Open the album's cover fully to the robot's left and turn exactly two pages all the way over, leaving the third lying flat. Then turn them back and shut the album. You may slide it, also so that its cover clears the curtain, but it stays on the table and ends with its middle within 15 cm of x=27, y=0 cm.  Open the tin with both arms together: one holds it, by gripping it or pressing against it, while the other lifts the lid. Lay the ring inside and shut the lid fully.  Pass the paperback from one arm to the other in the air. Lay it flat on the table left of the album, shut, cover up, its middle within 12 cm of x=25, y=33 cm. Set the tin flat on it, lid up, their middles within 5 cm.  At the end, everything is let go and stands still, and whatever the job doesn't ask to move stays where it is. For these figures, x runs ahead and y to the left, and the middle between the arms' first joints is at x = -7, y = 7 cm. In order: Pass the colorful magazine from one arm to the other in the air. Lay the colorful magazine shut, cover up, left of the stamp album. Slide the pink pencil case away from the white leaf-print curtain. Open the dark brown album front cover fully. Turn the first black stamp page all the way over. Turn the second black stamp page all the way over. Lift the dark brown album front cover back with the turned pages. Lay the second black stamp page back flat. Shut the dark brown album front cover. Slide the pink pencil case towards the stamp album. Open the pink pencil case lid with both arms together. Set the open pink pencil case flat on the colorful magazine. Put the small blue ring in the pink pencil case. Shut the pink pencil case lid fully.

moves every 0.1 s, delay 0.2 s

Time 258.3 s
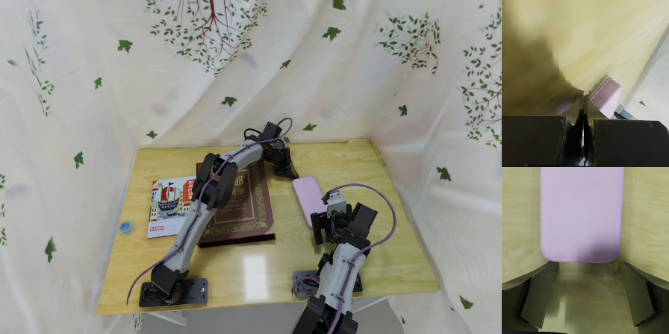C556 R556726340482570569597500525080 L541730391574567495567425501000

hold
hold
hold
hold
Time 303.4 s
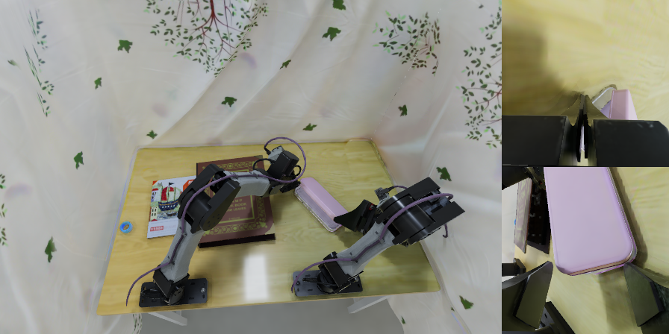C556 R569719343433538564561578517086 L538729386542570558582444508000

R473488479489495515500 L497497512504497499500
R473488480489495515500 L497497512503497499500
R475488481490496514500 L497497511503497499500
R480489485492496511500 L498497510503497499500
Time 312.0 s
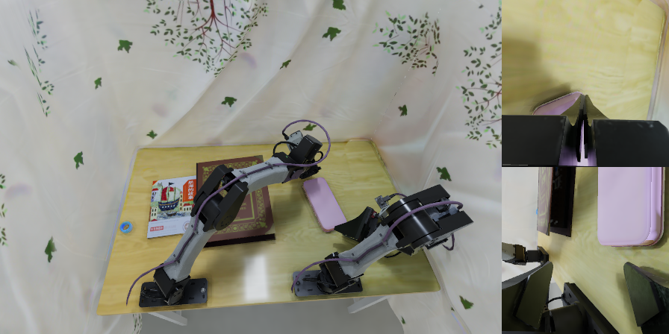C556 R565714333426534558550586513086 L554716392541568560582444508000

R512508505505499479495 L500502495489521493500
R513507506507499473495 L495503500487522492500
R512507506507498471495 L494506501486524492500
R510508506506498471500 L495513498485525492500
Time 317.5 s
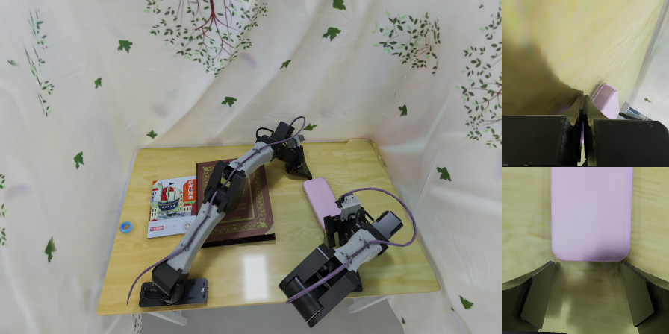C556 R565725337478568570596503527080 L553730392579561493560421487000

R503499502 L501497493499500503500
R503499502 L501496493499500503500
R502499501 L501496494500500503500
L501497494499500503500
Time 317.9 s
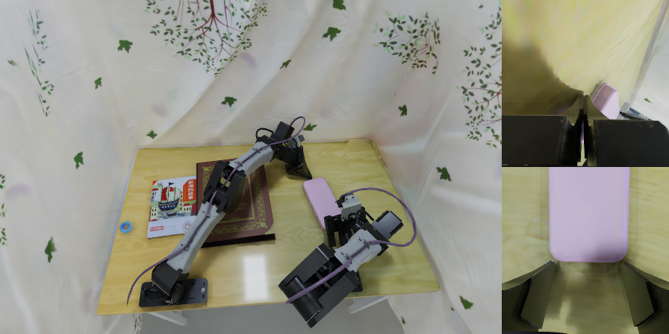C556 R565725338479568570596502527080 L553730392579561493560421487000

L501497494
L499497495
L498496498
L498496500
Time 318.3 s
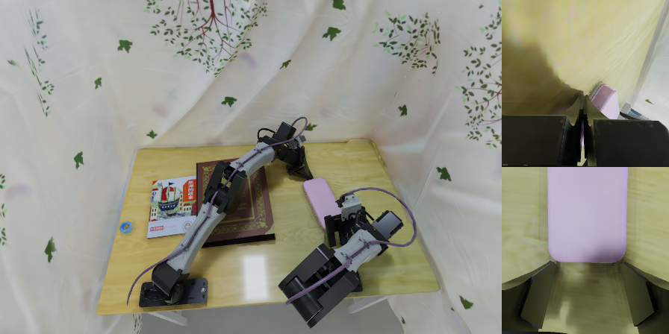C556 R565725338479568571596502527080 L554730391578562494561422487000

L498497501
L498496502
L499496502
L499496502
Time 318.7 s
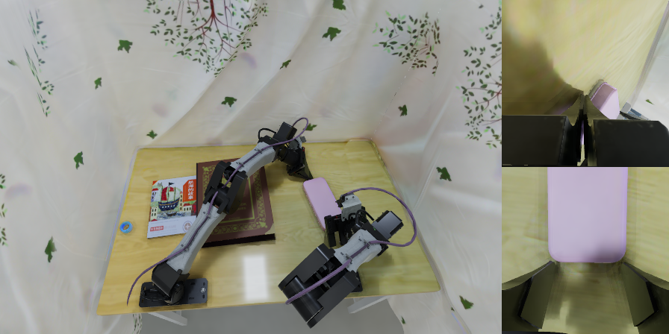C556 R565725338479568571596502527080 L554730390577563493562423488000

L499496502
L500497502
L500497501
L501497501
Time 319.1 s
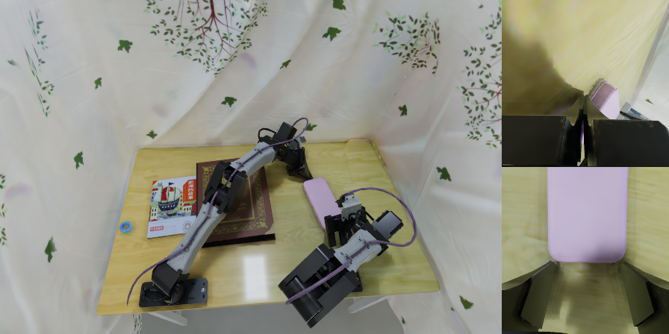C556 R566725338480568571596502526080 L554730390577564493563423488000

L501497501
L501497500
L501497500
L501497500
L501498500
L501497500
L501497500
L501498500
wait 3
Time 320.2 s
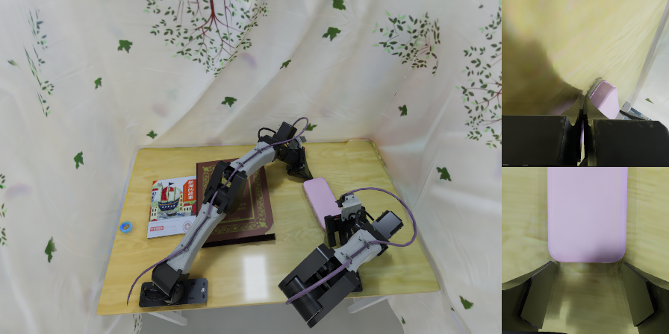C556 R566725338480568571596502526080 L554729390577563493562423488000

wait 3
L502500502
R501500501 L502499502502499499500
R501500502 L503499500
R501499503 L503499498
R501498505 L505497497
R500498506 L505497496
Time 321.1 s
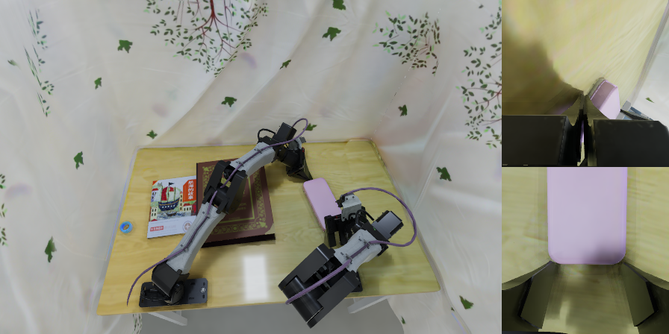C556 R566725338480568570596502526080 L553730389577563492562423488000

R500498506 L506498494500499500500
R500499506 L507498493
R500499505 L507499493
R500499504 L507499492
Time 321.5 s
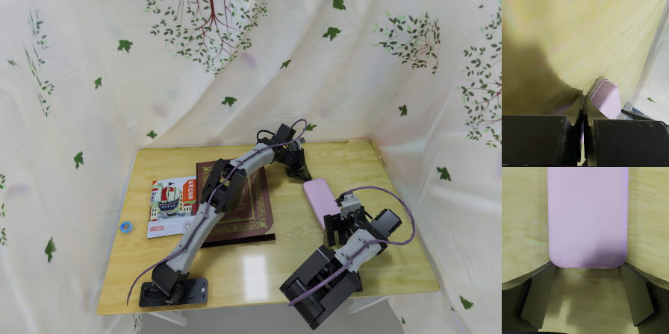C556 R565725339479569570596502527080 L553730389578563494561422486000

R500499503 L507499492
R500499503 L506499491
R500499503 L506499491
R500499503 L506499492
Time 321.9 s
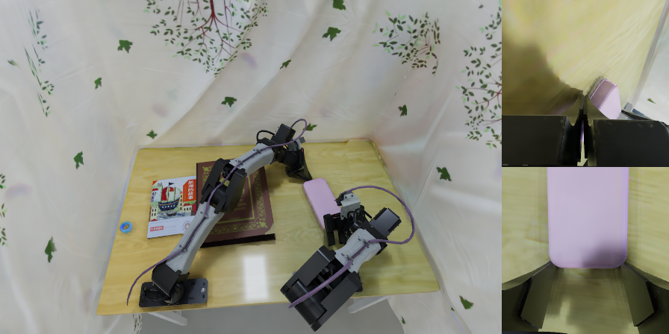C556 R565725339480569569596502526080 L553729389578562495561422486000

R500499503 L506500492
R500499503 L506500492
R500499503 L505500492
R500499503 L505500492
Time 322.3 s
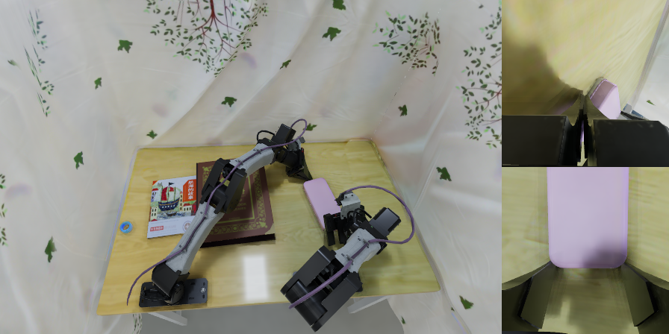C556 R565725339480569569597502526080 L553729389578563496562423487000

R500499503 L504499492
R500499502 L504499492498502500500
R500499502 L503499492498502500500
R500499502 L503499493
R500499502 L504499493
R500499502 L503499494
R499499502 L503499494
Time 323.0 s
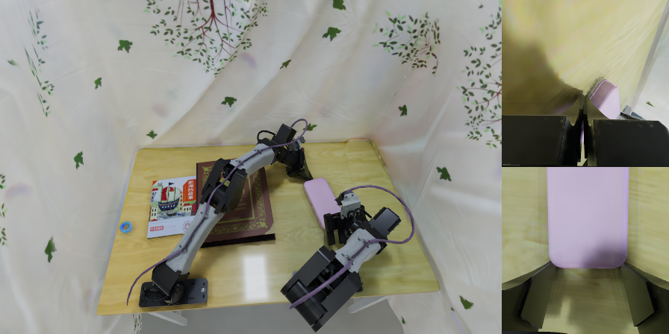C556 R565725339480569569597502525080 L554729389577563497562423487000

R499499502 L503499494498502499500
R498499502 L502500493498502499500
R498499501 L501501493498502500500
R498499501 L501502493498502500500
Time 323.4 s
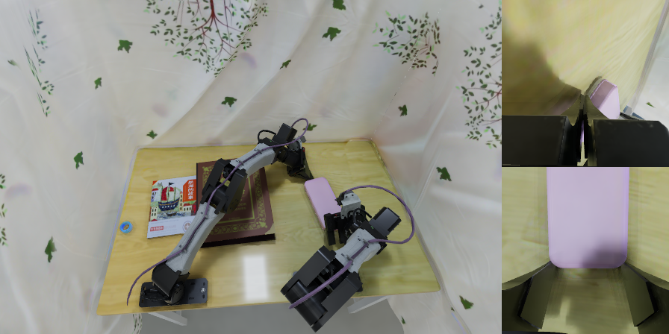C556 R566725339481569570597502525080 L554729390578563497562423487000

R498499501 L501502493498502500500
R498499501 L501502493498502500500
R497500501 L501501493498502500500
R496500500500499501500 L501501494498502499500
R494500499 L498501493499503499500
R491501498500500502500 L496501492499503499500
R487501496 L492501491499503499500
R484501495499500503500 L488501490498502499500
R481501494499499504500 L485503489498503499500
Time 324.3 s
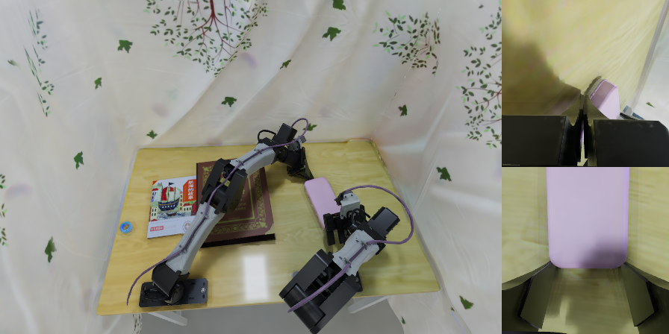C556 R565725339482569570597500524080 L554728390578563498562423486000

R480501493498499505500 L483505488497503499500
R480501494499499505500 L483505488497503499500
R480501494499499505500 L483505488496503499500
R482500496500498505500 L485504488496503499500
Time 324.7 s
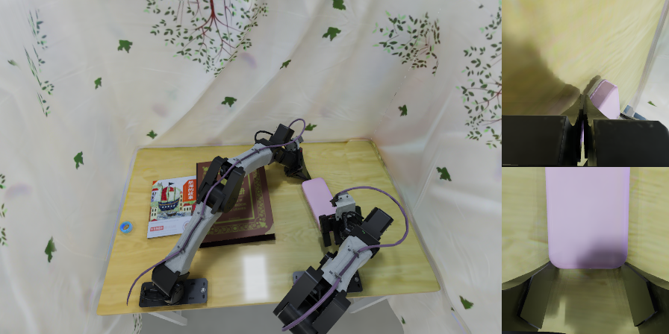C556 R562725338484570570597498524081 L551728389577564499563423486000

R484499497501498504500 L487504489496503499500
R488498499501498504500 L490503490496503498500
R490498500501498504500 L492503491496503498500
R492499500501498504500 L493503491496503498500
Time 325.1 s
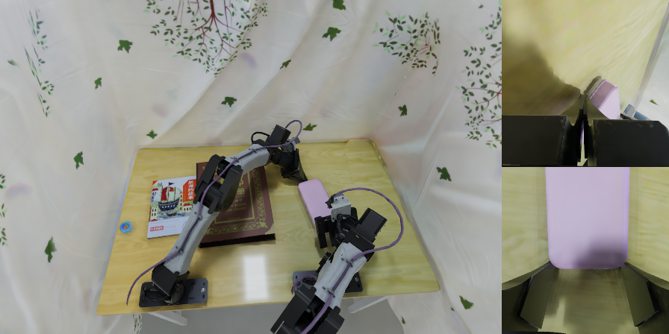C556 R559725337484570570597497524081 L548728388577564499564424487000

R492498501501498504500 L494503491496503498500
R492498501501497504500 L494503491496503498500
R492498501501497504500 L494503491496503498500
R493498501501497503500 L494503491496503498500
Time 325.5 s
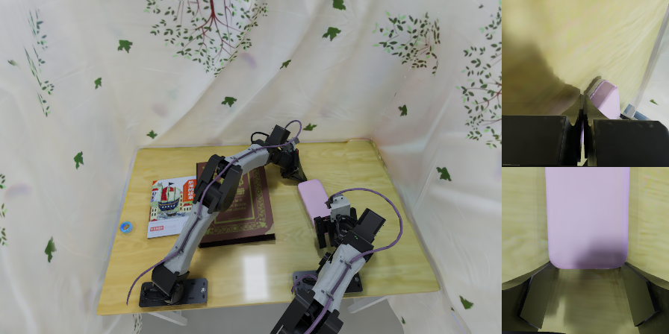C556 R559725337484570570597498524081 L548728387576564499564424487000

R493498501501497503500 L494503491496503498500
R493498501501497503500 L494503491496503498500
R493498501501497503500 L494503491496503498500
R493498501501497503500 L494503491496503498500
R493498501501497503500 L494503491496503498500
R493498501501497503500 L494503491496503498500
R492497501501497504500 L494503491496503498500
R491497502502496504500 L494503491496503498500
R491495502501496506500 L494503491496503498500
R490494502501496508500 L494503491496503498500
R490492502500496511500 L494503491496503498500
R491489503500496513500 L494503492497503498500
R491488503500496514500 L495502492497503498500
R490486504500496514500 L495502493497503498500
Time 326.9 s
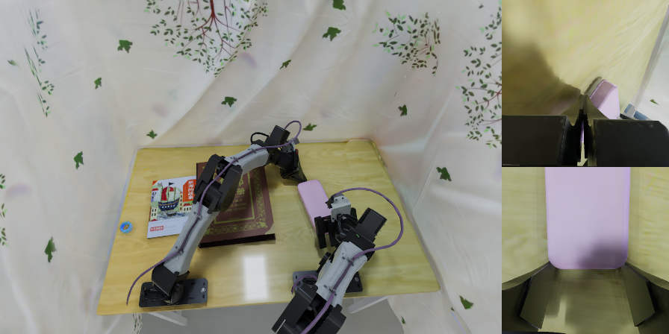C556 R559726337481570568597502525081 L548728387576564498564424487000

R490486504501497514500 L495502493497503498500
R491485504501497514500 L495502493497503498500
R492485504501498515500 L495503493496503498500
R492485504501498515500 L495504493496503499500
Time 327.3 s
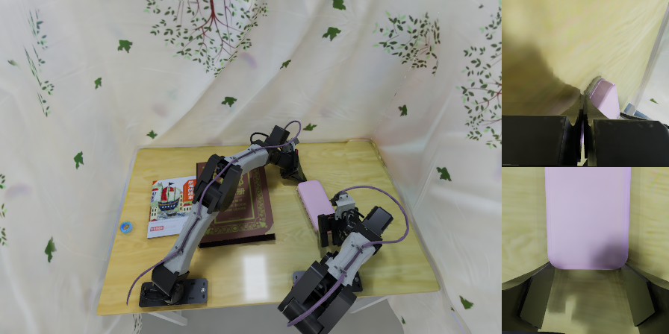C556 R559725337475571566596511525081 L547728387577564498563424486000

R492485504501498513500 L495505493496503499500
R492486505502498512500 L495506493496503499500
R492486504502499510500 L495506493496502500500
R492487504503499509500 L494506493497502500500
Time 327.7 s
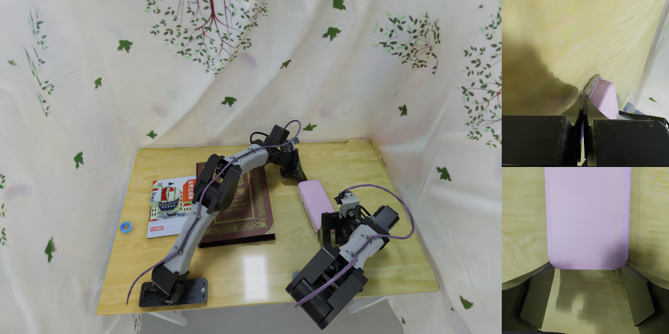C556 R559724337469571564595519524081 L548727387578563498562423486000

R492487504503499508500 L494507493497502500500
R492488504503499508500 L494507493496502500500
R492488504503499508500 L494507493496502500500
R492488504503499508500 L494507493496502500500
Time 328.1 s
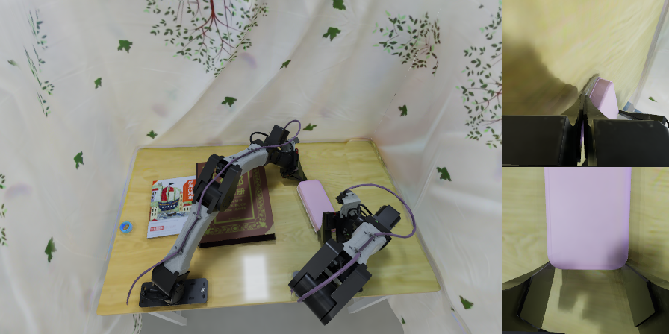C556 R559724337468571563595521524081 L548727387578563498562423486000

R492488504503499508500 L494507493496502500500
R492487504503499508500 L494507493496502500500
R492487504504499508500 L495507493496502500500
R492487504504499508500 L495507493496502500500
R492488504503499508500 L494507494496502500500
R491488504503499508500 L494507494497502500500
R492488504503499508500 L494507494497502500500
R491487504503499508500 L494507494496502500500
R490487503503498509500 L494507493496502500500
R489486503503498513500 L494507494496502500500
R489484503502498516500 L494508493496502500500
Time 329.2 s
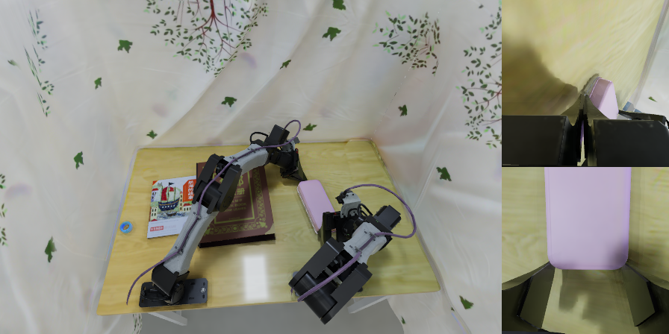C556 R559724337468571563595522524081 L548727387578563498562423486000

R489482504501498519500 L494508494497502500500
R489481504501498522500 L494508494497502501500
R490481504500499524500 L494509494497501501500
R490481504500500525500 L494510494497501502500
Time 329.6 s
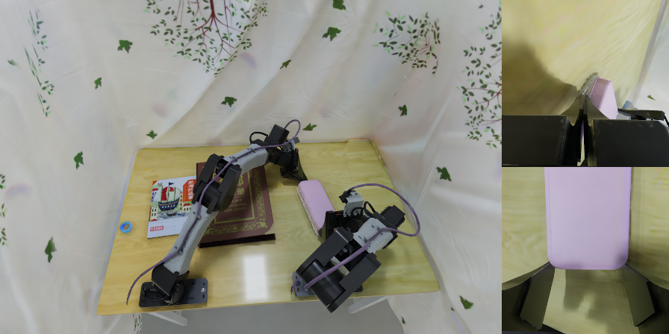C556 R559723336462569561593529524081 L548726387578562497561422486000

R490481504500501524500 L494512494496501502500
R491481505500501523500 L494511495497501502500
R493482505500502521500 L494511495497501502500
R494483505500502519500 L494511496497500502500
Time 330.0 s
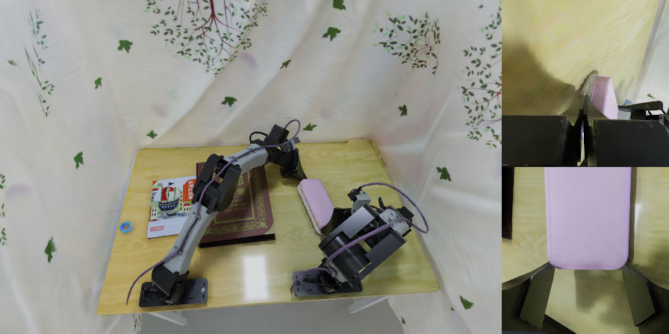C556 R560722337452565559587545522081 L548726386579561496560422485000

R493484505502502515500 L495511496497500502500
R492485505503502512500 L494511496497500502500
R492486505503503510500 L495511496497500502500
R492486504503503510500 L494511496497500502500
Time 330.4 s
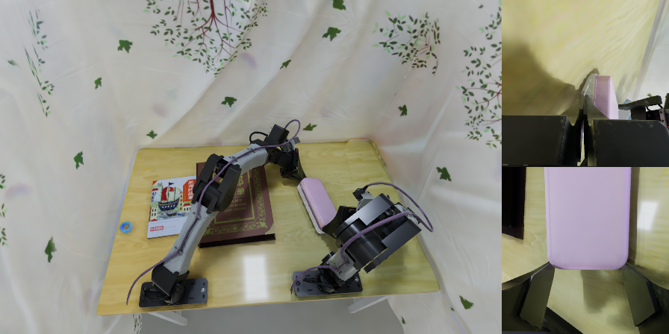C556 R561721337446561557582553521081 L548726386579561496560422485000

R492486504503503510500 L495511496497500502500
R492486504503502510500 L495511496497500502500
R492486505503503510500 L495511496497500502500
R492486505503503510500 L495511496497500502500
R492486505503503510500 L495511496497500502500
R492486505503503510500 L495511496497500502500
R492486504503503510500 L495511496497500502500
R492486505503503510500 L494511496497500502500
R492486504503502510500 L495511496497500502500
R492486505503502510500 L495511496497500502500
R492486504503503510500 L495511496497500502500
R492485504503503510500 L495512496497500502500
R491485504503502511500 L496513496497500502500
R490484504503502513500 L496514496497500502500
R490483504502502514500 L496516496497500502500
R491482504501502518500 L497517496497500502500
R492482504500503521500 L497518495497500502500
R493482505499503523500 L497518495497500502500
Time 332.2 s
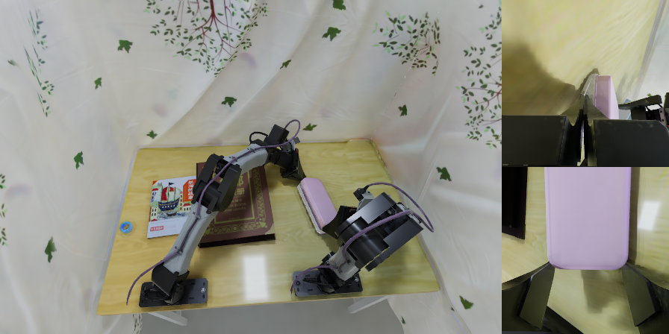C556 R561721337444561557581555521081 L548726386579561496560422485000

R493482505499503523500 L497518495497500502500
R494484506500503520500 L497518495497500502500
R495486506500504518500 L497517495497500502500
R494486506501504515500 L497517495496500502500
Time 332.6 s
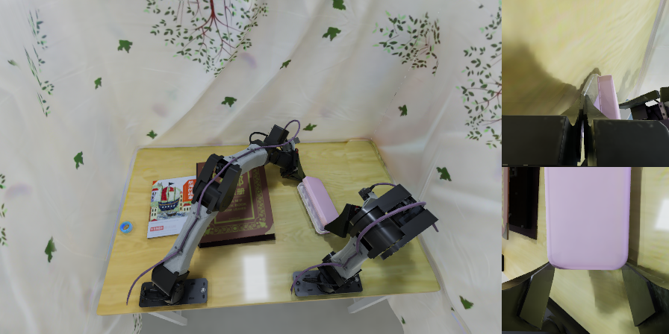C556 R562720337437555555573565519081 L548726386579561497560422485000

R494487505502504512500 L497517495496500502500
R494487505502504511500 L497517495496500502500
R494487505502504511500 L497517495496500503500
R494487505502504511500 L497517495496500503500
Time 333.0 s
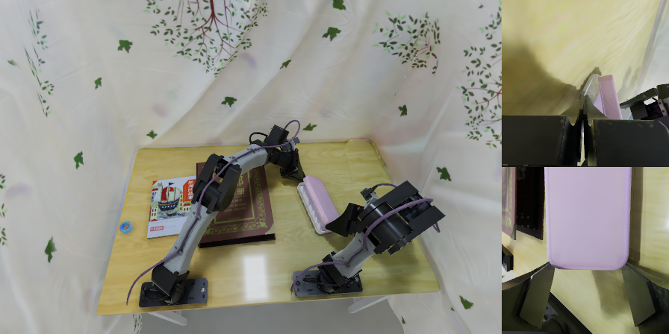C556 R562719337435552555570569518082 L548726386579561497560422485000

R494487505502504510500 L497517495496500502500
R494487505502504510500 L497517495496500502500
R494487505502504510500 L497517495496500502500
R494487505502504510500 L497517495496500502500
R494487505502504510500 L497517495496500503500
R494487505502504510500 L497517495496500503500
R494487505502504510500 L497517495496500502500
R494487505502504510500 L497517495496500502500
R493486505502504511500 L497517495496500502500
R493485505502503512500 L497517495496500503500
R493484505501504515500 L497517495496500503500
R493483505500504517500 L497517495496500502500
R494482505499504520500 L497517495496500502500
R495482505499504522500 L497516495496500502500
R496482506498504523500 L497517495496500503500
R496483506498505522500 L497517495496500502500
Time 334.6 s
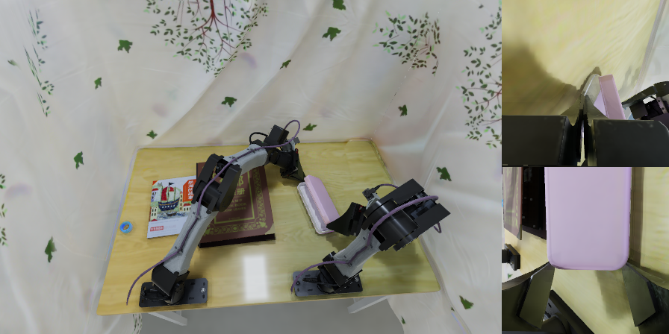C556 R562719338431549554565574516082 L548726386579561497560422485000

R496485506499505520500 L497517495496500502500
R496487506499505518500 L497517495496500503500
R496487506500505515500 L497517495496500502500
R495488506500504512500 L497517495496500503500
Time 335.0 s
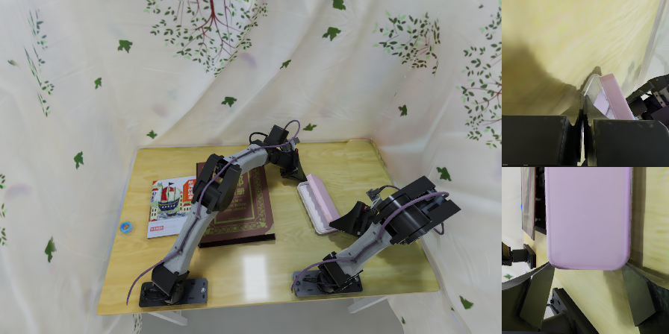C556 R563718338426541553556582514082 L548726386579561497560422485000

R495488505501504511500 L497517495496500502500
R495488505501504510500 L497517495496500502500
R495488505501504510500 L497517494496500502500
R495488505501504510500 L497517495496500502500
R495488505501504510500 L497517495496500502500
R495488505501504510500 L497517495496500503500
R495488505501504510500 L497517494496500502500
R495488505501504510500 L497517494496500502500
R495488505501504510500 L497517495496500502500
R495488505501504510500 L497516494496500503500
R495488505501504510500 L497516494496500502500
R495488505501504510500 L498516497497499502500
R495488505501504510500 L499516500499497502500
R495488505501504510500 L499515502500494503500
R495488505501504510500 L499514503502491504500
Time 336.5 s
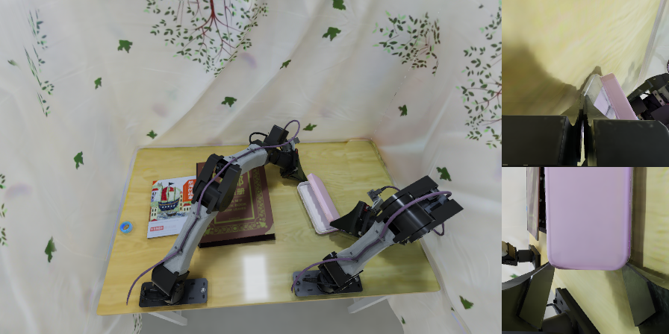C556 R563718338425540553553584513082 L548727387579561497560422485000

R495488506501504510500 L499510504503487506500
R496489505500504509500 L499506504505484506500
R496489505500504509500 L501505505506483507500
R496489505500504509500 L501505505506482506500
